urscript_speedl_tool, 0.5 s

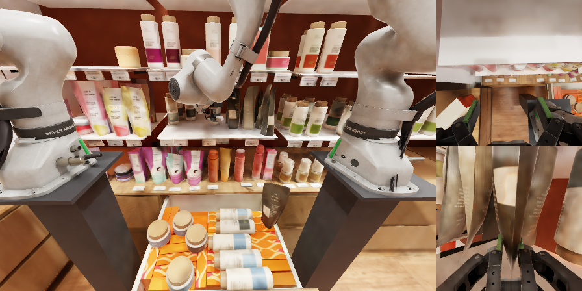R 67 136 782, 61 19 76, -79 17 59, 25. L -700 -105 547, 0 87 49, 100 -2 4, 91. Camera 851, 1 46 89, 100 -1 0

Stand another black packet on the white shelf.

speedl(in_tool([0.016, 0.003, 0.003, 0.00, 0.01, 0.00]), a=5) # right
rq_move(98) # right
speedl(in_tool([0.000, 0.000, 0.000, 0.00, 0.00, 0.00]), a=5) # left
rq_move(0) # left
